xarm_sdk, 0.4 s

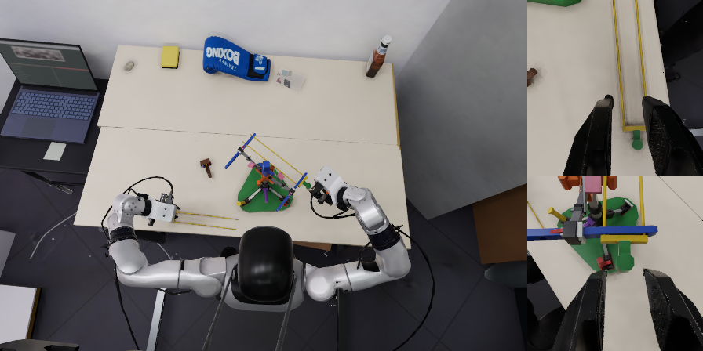R 255 -132 242, 39 55 -73, 81 -59 -1, 27. L 179 292 132, 9 -55 -83, -97 13 -20, 21. Camera -13 14 1079, 33 1 -94, 6 -100 1
right.set_servo_cartesian([255.0, -131.9, 242.0, -179.2, -42.8, 53.4])
right.set_gripper_position(281)
left.set_servo_cartesian([179.2, 291.9, 131.7, -166.5, -31.8, -104.9])
left.set_gripper_position(217)

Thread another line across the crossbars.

right.set_servo_cartesian([254.8, -131.8, 241.8, -179.3, -42.8, 53.5])
right.set_gripper_position(286)
left.set_servo_cartesian([174.2, 324.7, 88.1, -175.3, -30.0, -96.9])
left.set_gripper_position(201)
